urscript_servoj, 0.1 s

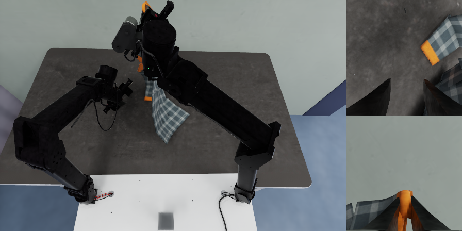R joints 61 106 128 -10 50 -62, 376 41 532, 98 17 8, 4 -61 79, 12. L joints -13 93 72 -40 10 -60, 382 173 118, 37 -28 -88, 59 -66 46, 36. Camera -98 -17 832, 49 -2 -87, -1 -100 1
servoj([1.0724, 1.8583, 2.2346, -0.1762, 0.8748, -1.0832]) # right
rq_move(221) # right
servoj([-0.2318, 1.6250, 1.2555, -0.6894, 0.1763, -1.0464]) # left
rq_move(150) # left

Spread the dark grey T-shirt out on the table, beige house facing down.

rq_move(255) # right
servoj([-0.2915, 1.7358, 1.3539, -0.7274, 0.0914, -1.2875]) # left
rq_move(149) # left
